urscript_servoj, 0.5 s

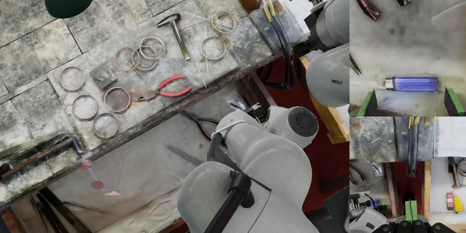R joints -7 -14 3 -167 4 162 -7, 385 -334 125, 18 0 -98, 0 -100 0, 0. L joints -65 56 2 -110 8 157 -75, 246 -156 -177, 1 19 -98, 8 -98 -18, 87. Camera 157 136 1275, 20 -11 -97, -49 -87 0
servoj([-0.1175, -0.2511, 0.0521, -2.9080, 0.0745, 2.8194, -0.1169]) # right
rq_move(255) # right
servoj([-1.1402, 0.9848, 0.0366, -1.9170, 0.1363, 2.7323, -1.3112]) # left
rq_move(1) # left

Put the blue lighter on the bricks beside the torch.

servoj([-1.1379, 1.0596, 0.0326, -1.8571, 0.1453, 2.7565, -1.2959]) # left
rq_move(0) # left
